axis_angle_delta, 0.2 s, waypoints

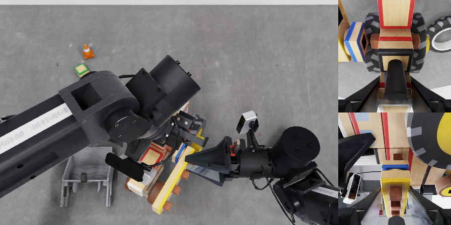R 199 -38 196, -1 100 1, -2 1 -100, 31. L 269 1 229, 44 -25 -86, 49 87 0, 31. Camera -3 2 716, 51 0 -86, 1 -100 1

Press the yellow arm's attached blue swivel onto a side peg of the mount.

right position: 0.0 0.0 0.0; rotation: 0.39 -0.91 -0.12 0.5; gripper: 0.0
left position: 0.0 0.0 0.0; rotation: 0.62 0.37 -0.70 0.1; gripper: 0.0
